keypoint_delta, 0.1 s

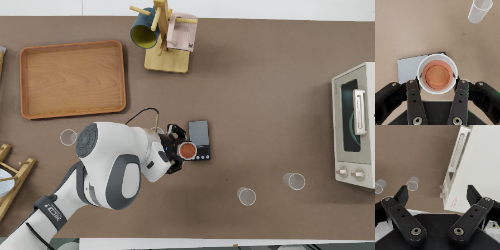R 436 492 68, 5 100 -8, 98 -3 22, 87. L 2 750 -11, 57 82 -7, -12 -1 -99, 50. Camera 865, 0 100 9, 100 0 0

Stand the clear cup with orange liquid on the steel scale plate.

L525512537503501502498500512
